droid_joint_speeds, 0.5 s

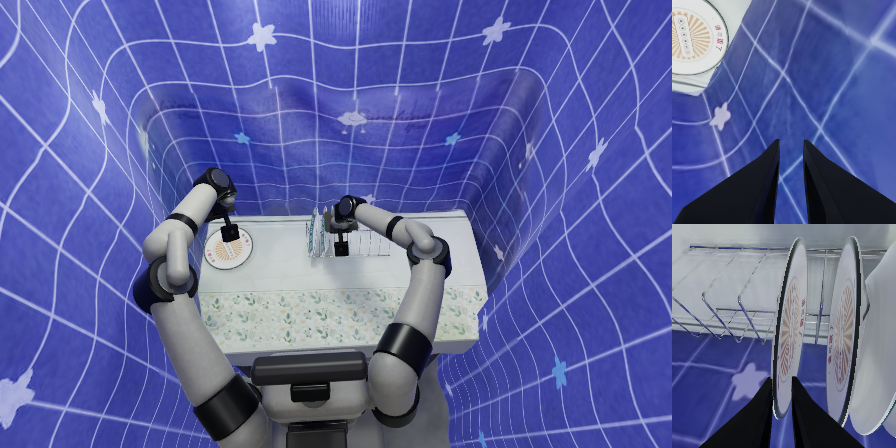R joints -79 23 -86 -73 -45 -29 -56, 528 -102 183, 33 -21 -92, 9 98 -18, 13. L joints -112 29 -113 -64 -6 -33 -77, 471 306 364, 4 64 -77, -56 65 51, 16. Camera -124 -36 1270, 52 -3 -85, -6 -100 0

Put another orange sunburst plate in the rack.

[-0.08, 0.05, -0.01, -0.11, 0.08, 0.01, -0.05, 0.86, 0.05, -0.03, -0.04, -0.07, -0.16, -0.02, 0.16, 0.82]
